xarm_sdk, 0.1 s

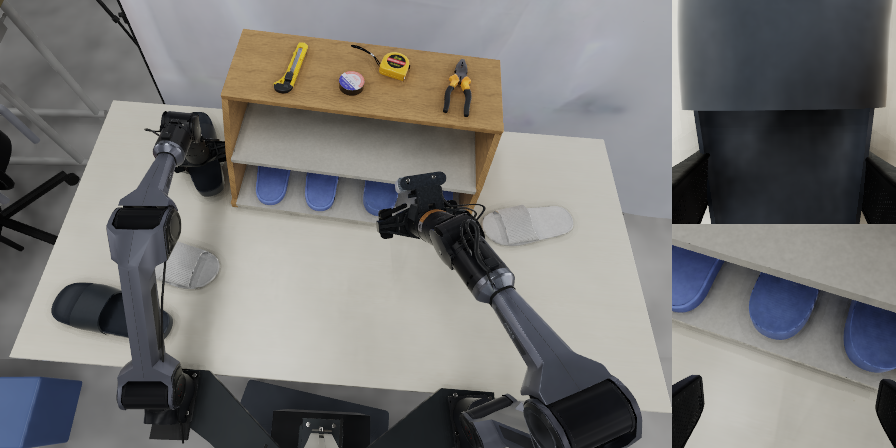R 359 -140 192, 56 14 -82, 25 -97 0, 99. L 539 360 23, 21 10 -97, 42 -91 -1, 76. Camera 2 -4 893, 42 1 -91, 8 -100 3
right.set_servo_cartesian([358.9, -140.5, 191.9, -179.7, -35.1, 14.0])
right.set_gripper_position(843)
left.set_servo_cartesian([538.6, 359.6, 22.8, -179.7, -13.6, 25.0])
left.set_gripper_position(653)

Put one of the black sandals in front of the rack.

right.set_servo_cartesian([358.9, -140.5, 191.7, -179.7, -35.0, 14.0])
right.set_gripper_position(848)
left.set_servo_cartesian([541.1, 360.4, 63.4, -180.1, -15.7, 25.1])
left.set_gripper_position(310)
